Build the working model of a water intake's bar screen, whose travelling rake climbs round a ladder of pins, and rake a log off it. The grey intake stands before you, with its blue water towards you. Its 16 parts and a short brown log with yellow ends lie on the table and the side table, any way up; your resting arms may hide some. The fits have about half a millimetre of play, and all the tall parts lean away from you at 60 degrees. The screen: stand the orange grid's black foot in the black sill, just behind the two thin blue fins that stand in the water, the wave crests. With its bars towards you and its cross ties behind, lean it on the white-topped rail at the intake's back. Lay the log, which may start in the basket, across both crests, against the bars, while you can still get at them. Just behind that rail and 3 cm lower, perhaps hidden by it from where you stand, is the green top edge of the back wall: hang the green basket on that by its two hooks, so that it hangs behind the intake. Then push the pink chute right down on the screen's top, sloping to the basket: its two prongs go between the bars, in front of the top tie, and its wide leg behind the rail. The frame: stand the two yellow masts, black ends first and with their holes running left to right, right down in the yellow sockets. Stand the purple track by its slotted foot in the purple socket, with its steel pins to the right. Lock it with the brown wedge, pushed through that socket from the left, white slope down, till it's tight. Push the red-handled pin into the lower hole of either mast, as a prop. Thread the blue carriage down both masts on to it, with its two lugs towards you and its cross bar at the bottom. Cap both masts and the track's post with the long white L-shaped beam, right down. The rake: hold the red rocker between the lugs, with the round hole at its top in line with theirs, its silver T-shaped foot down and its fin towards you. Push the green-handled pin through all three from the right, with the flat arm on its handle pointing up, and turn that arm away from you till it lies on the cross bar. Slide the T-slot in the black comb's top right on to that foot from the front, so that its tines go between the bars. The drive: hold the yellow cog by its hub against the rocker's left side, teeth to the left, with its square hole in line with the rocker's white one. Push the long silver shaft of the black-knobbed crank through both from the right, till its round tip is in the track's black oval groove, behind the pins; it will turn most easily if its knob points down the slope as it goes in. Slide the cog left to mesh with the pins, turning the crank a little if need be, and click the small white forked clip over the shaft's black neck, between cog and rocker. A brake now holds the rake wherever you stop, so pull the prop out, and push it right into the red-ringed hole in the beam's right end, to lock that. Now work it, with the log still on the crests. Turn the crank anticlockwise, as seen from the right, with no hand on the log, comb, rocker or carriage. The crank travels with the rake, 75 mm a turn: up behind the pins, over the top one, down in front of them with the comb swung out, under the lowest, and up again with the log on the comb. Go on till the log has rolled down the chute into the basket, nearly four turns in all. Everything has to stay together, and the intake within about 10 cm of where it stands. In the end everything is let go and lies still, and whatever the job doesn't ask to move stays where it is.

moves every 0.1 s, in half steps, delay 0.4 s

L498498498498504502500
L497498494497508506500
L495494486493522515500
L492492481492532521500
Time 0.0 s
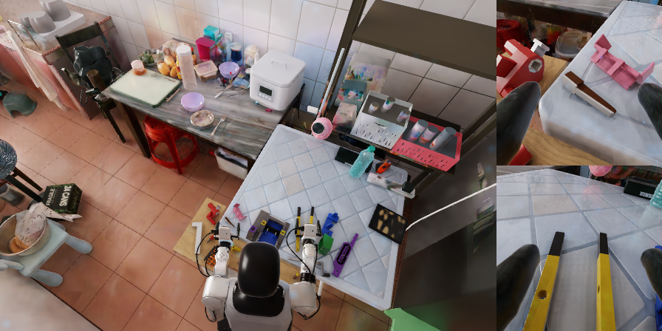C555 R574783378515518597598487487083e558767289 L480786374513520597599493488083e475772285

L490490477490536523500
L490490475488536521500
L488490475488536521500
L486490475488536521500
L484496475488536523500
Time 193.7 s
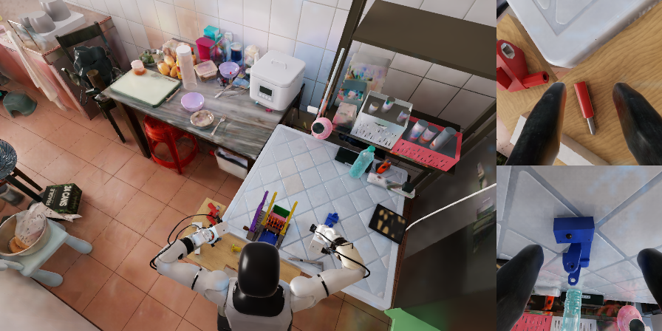C555 R588781361527591533414507550076e587714309 L469786362531587538546521414039e436720314

R520502502501502494500 L486504501488486501500
R514498501 L482506500482480502500
R514498501 L478506502480476502500
R514496501 L486504501488484501500
R514496499 L486504499488486501500
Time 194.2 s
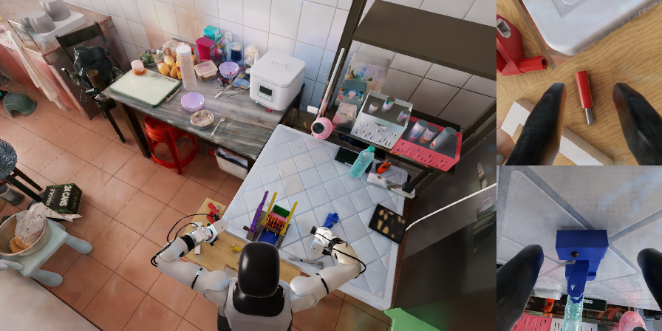C555 R592788362531589534414511550076e586719312 L467787362527590533554514417039e436720316

R508498499 L486502499486484501500
R506498499 L482504502482480504500
R504500500 L484504501484482501500
R502500498 L488502501490488501500e503512506
L494500501496494500500e500510500
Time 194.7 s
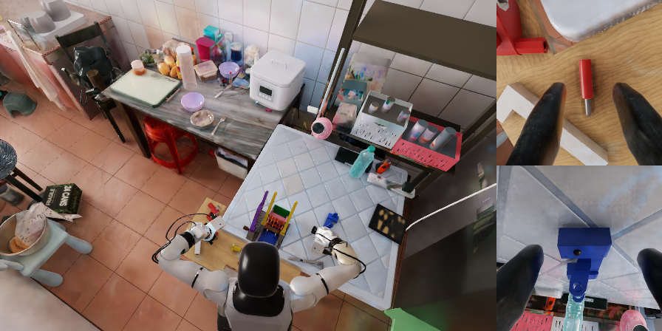C555 R593788362531588535414511550076e586719312 L463788361523594526564506423039e437721317

L498496504
L499494508
L498498504
L498498504
hold
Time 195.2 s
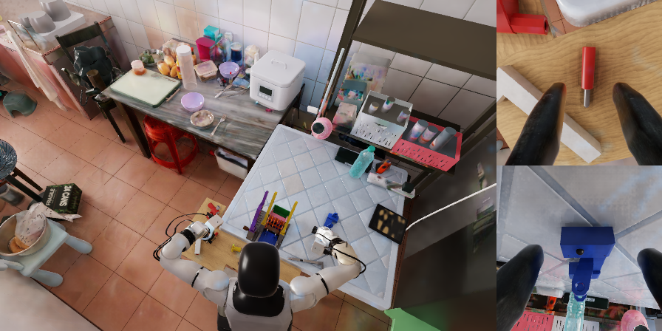C555 R594788362532588534414512550076e586719312 L461789360521596520571499430039e438722319

hold
hold
hold
hold
R509510507500500498487 L506514501500502502486
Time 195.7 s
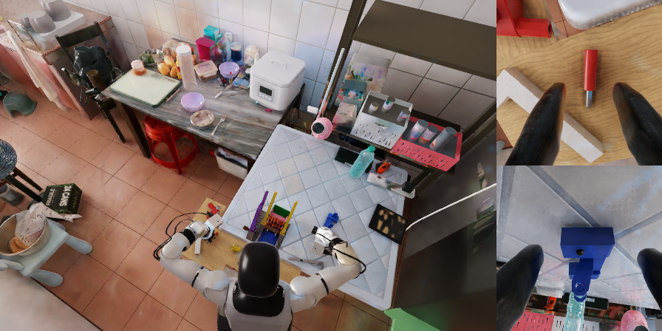C555 R594788362532588534414512550076e586719312 L461789361521596520571500430039e438722319

R515520513498502496487 L510530503498504502486
R517526514498502496492 L508536503498502502492
R515526513 L500534504
R513522509 L498528504
R511520509 L500524504
R509514507 L498518502
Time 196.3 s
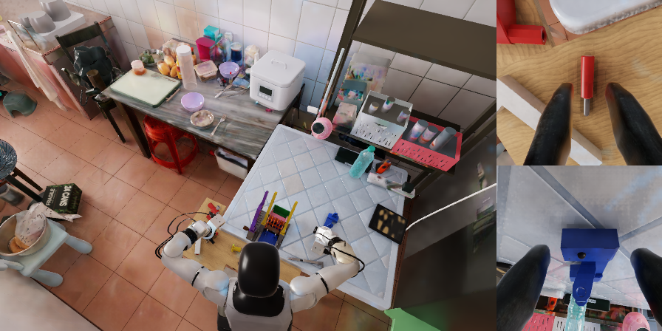C555 R595790363534588533415513551065e585720313 L463791362521596520570500428026e439723321

R507510505 L498514500
R504506502 L498510498
L498506496
R498504500500498500460 L498504496500500502474
R498504500500498500460 L498504496500500500474
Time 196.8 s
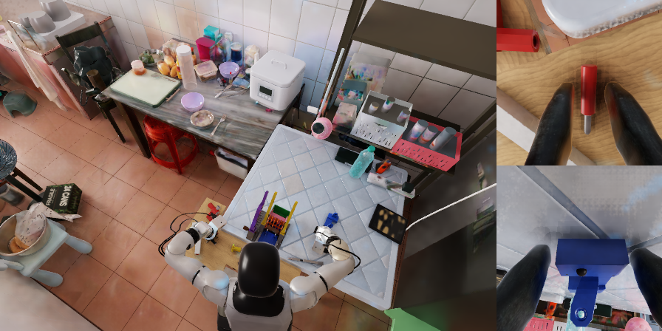C555 R597795365534588533415514551064e583724316 L464796363520596520570500428026e440726323

R498502500500498500460 L497504494498500500488
R498502500500500500460 L497504494498500500488
R498502500500500500460 L497504494498500500488
L498504496
L498504496
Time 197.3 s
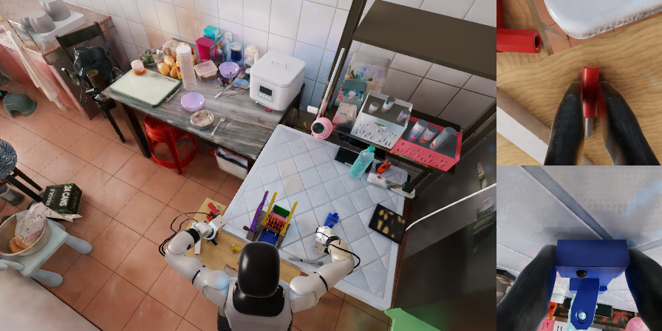C555 R598795365535588533415514551050e583724316 L464797363520596520570501429012e441727323

L498504496
L498502496
R498492498 L498494496
R498484498 L498486496
R498464500 L498466496
R504446502 L504448504
R502458504 L507458505
R496478504 L508478503
